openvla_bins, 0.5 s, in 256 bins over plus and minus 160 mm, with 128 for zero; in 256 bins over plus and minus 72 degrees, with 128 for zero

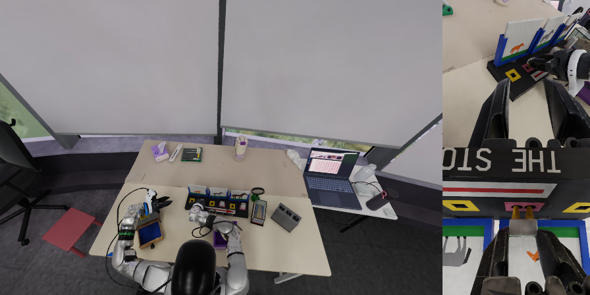R -115 312 1018, 9 -11 99, -99 -11 8, 24. L -272 274 909, 76 -15 63, 64 32 -70, 32. Camera 1019, 3 -67 -74

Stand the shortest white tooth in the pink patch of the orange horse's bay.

128 135 136 128 128 128 0 128 128 128 128 128 128 100
